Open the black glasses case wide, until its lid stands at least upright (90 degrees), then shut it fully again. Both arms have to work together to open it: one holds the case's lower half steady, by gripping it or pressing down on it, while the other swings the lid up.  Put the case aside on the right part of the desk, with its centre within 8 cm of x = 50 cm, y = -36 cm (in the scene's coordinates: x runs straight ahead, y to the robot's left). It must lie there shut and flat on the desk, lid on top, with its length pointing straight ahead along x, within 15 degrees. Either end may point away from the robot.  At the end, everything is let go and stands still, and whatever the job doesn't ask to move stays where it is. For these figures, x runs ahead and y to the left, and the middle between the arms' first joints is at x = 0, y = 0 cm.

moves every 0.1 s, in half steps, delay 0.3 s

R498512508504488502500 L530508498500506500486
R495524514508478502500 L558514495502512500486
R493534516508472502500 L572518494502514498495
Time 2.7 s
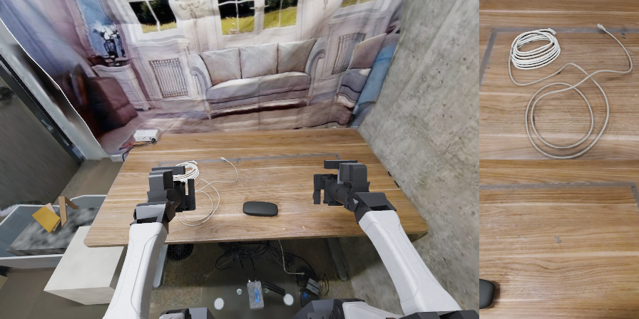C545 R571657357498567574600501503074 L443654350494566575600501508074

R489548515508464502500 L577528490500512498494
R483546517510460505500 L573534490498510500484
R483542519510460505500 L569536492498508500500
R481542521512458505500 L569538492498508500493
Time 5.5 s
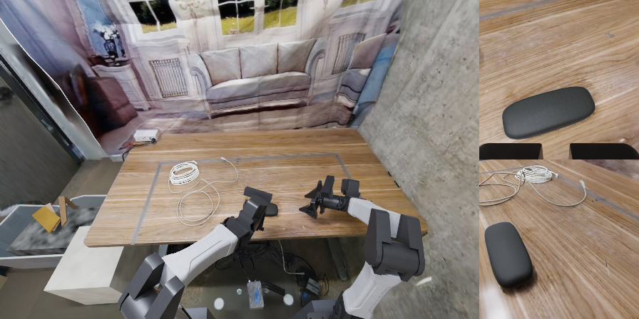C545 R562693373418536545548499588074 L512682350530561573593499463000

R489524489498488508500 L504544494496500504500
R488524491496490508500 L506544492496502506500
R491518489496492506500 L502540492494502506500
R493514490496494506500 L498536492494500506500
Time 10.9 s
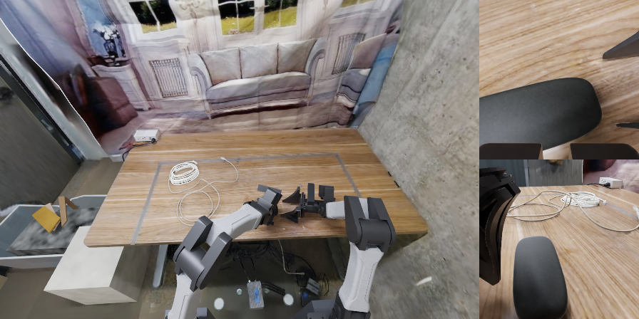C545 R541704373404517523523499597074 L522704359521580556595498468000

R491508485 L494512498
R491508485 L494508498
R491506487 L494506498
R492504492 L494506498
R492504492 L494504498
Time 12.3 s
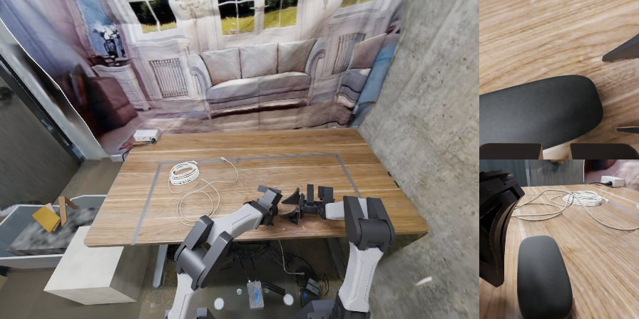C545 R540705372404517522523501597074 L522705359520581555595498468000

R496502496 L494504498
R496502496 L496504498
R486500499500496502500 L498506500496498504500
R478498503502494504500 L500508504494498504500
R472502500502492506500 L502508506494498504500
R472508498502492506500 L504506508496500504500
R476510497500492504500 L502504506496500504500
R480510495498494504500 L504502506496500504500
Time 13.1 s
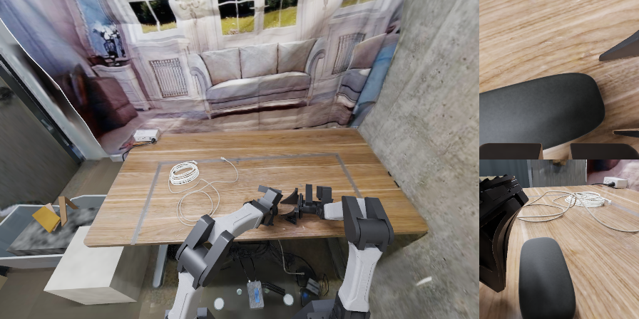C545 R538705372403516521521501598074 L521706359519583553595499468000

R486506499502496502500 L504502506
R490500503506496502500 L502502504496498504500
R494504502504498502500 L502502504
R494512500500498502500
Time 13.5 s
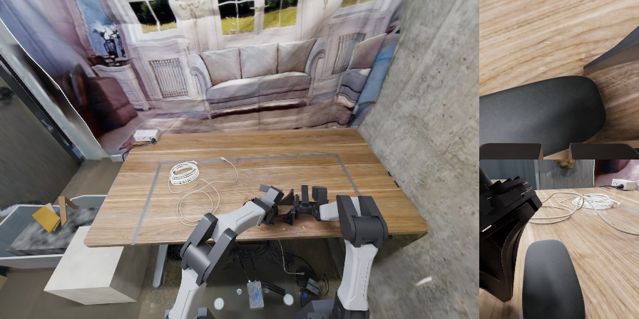C545 R534706371403514517518502598074 L522707360517584551595500468000

R494518496 L500502502
R494522492494498500500 L500500502498500502500
R496514494
R498514494
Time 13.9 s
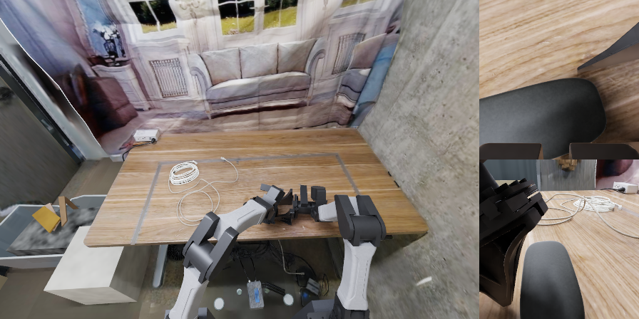C545 R533707372402513516517500599074 L522708360516585550595501468000

R496514494494500500500
R496514494494500500500
R496514494494500500500 L502498504
R498514494492500500500
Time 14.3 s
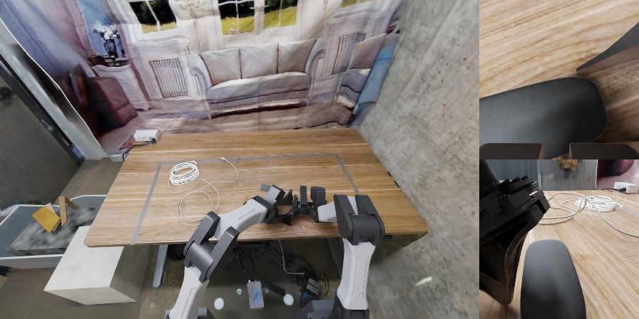C545 R532707371402513516516500599074 L522708360516586549595501468000

R498514494492500500491
R498514494492500500491
R498514492492500500483
R498514494492500500483
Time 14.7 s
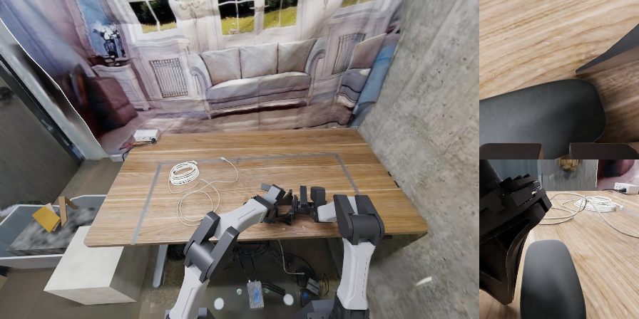C545 R532707372402513516516499599071 L523708361516586549595501468000

R498514494492500500483
R500514494492502498486
R500514496492502498491
R500514496492502498491
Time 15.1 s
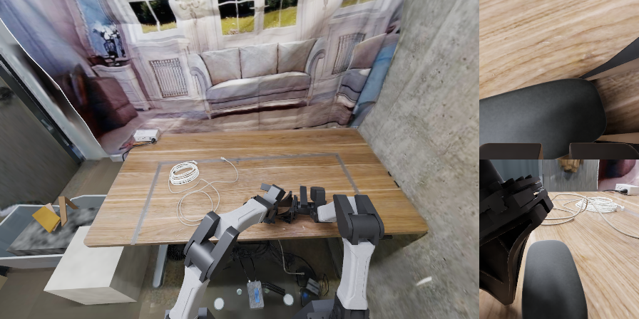C545 R532707371402512515515499599055 L523708361515586549595501468000

R502512498494502498491
R502510500494502498490
R502512500494502498490
R502512500494502498490
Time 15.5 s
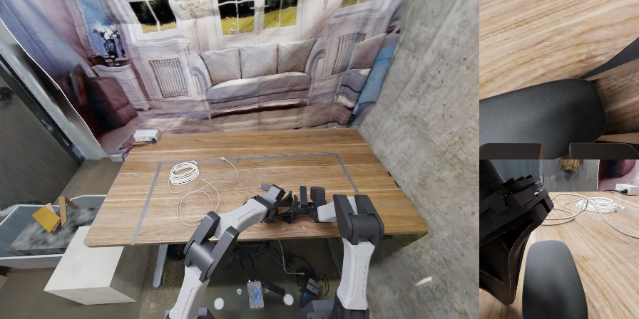C545 R532707371402512515515499599054 L523708361515586549595501468000

R502512500494502498490
R502510500494502498490
R502512500494502498490
R502510500494502498490
R502510500494502498490
R502510500494502498490
R502510500494502498490
R502510500494502498490
R502510500494502498490
R502512500494502498490
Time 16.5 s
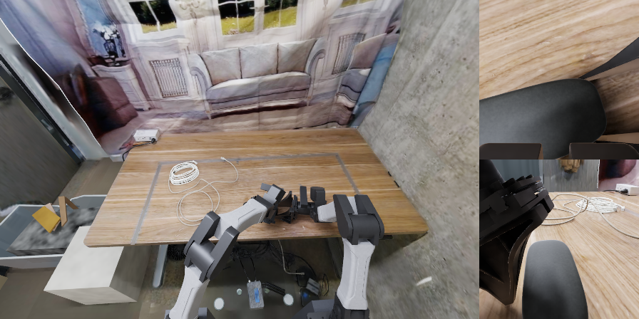C545 R532707371402512515515499599054 L523708361515586549595501468000

R502510500494502498490
R502510500494502498490
R502510500494502498490
R502510500494502498490
R502512498494502498490
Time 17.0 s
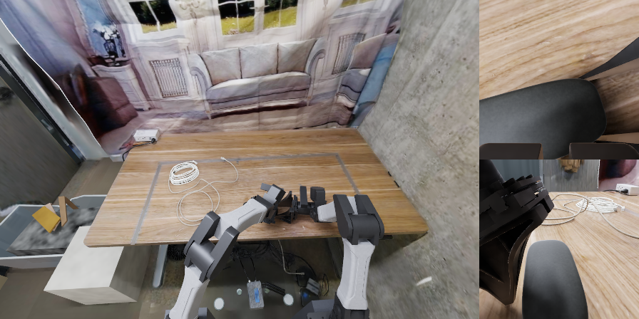C545 R532707371402512515515499599054 L523708361515586549595501468000

R502510500494502498490
R502512500494502498490
R502510500494502498490
R502512498494502498490
R502510500494502498490
R502510500494502498490
R502510500494502498490
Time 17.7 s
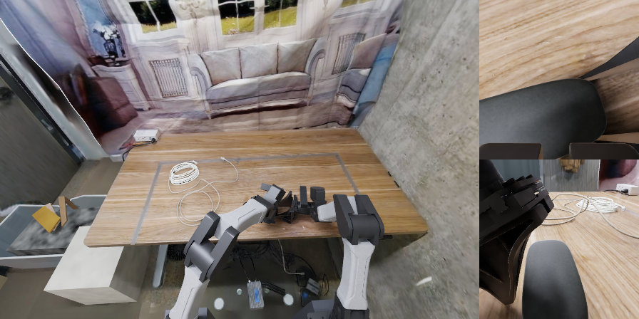C545 R532707371402512515515499599054 L523708361515586549595501468000

R502510500494502498490
R502510500494502498490 L504500506
R502510498494504498490 L507500510498500502500
R502510498494504498490 L507496518498498502500
R502510500494504498490 L499492518
R502510498494504498490 L495486516500496500500
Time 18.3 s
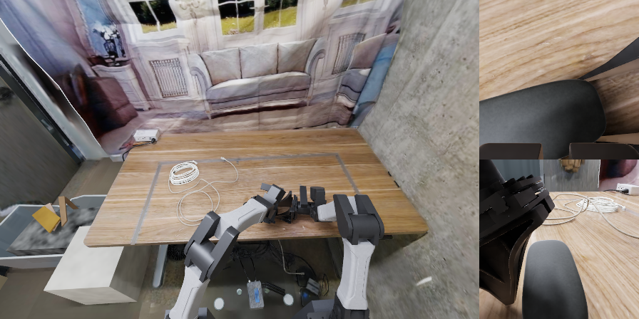C545 R532707371402512515515499599054 L523708361516586549595501468000

R502510498494504498490 L497480518
R502510498494504498490 L497474520504496498500
R502510498494504498490 L497472520504496498500
R502510498494504498490 L497470522506496498500
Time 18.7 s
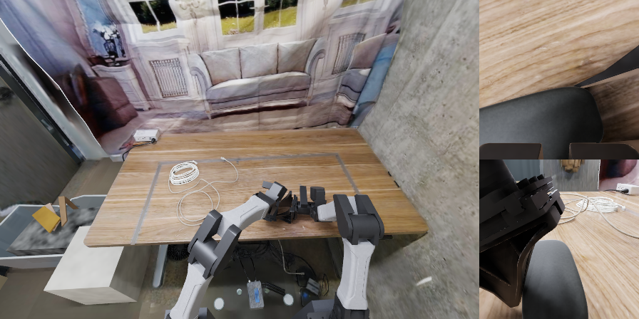C545 R532707371402512515515499599054 L524707362515587547595501468000

R502510498 L497472522506496498500
R502510498 L497468522506496498500
R502510498 L497466524506496498500
R502510498 L496460528508494498500
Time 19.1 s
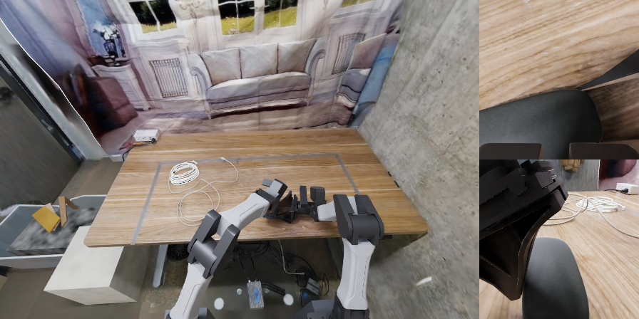C545 R532707371402512515515500599054 L524705363515587546595501468000

R502510498 L496458532510494497500
R502510498 L498456538512494495500
R502510498 L498454542512492495500
R502510498 L503452552519492491500
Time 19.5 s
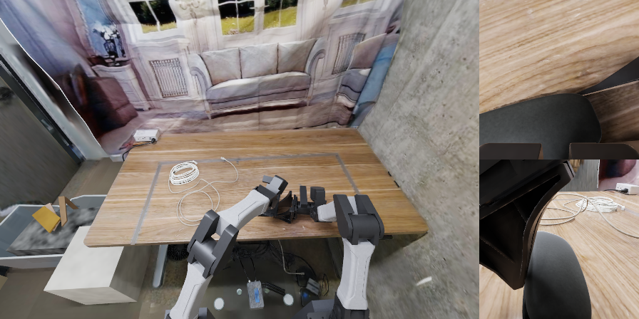C545 R532707371402512515515500599054 L524700364515587547595500469000

R502510498 L507452558523492487500
R502508498 L507468552521494489500
R502508498 L507472548521494489500
R502508498 L507476552521494489500
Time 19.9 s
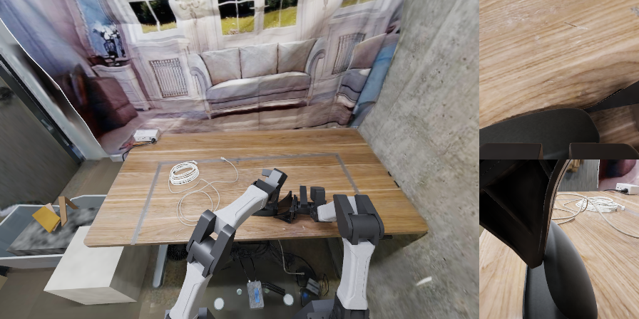C545 R532707371402512515515500599054 L525694369517585551595499470000

R502510498 L505478556521492487500
R502508498 L505484544517494491500
R502508498 L504492540514494493500
R502508498 L502496536512494495500
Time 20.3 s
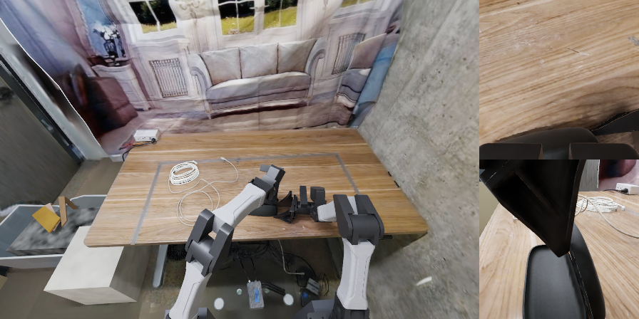C545 R532707371402512515515500599054 L526691376520579558596495473000

R502508498 L502498532510496495500
R502510498 L498502528508496496500
R502508498 L497502526508496498500
R502508498 L499502520506496498500
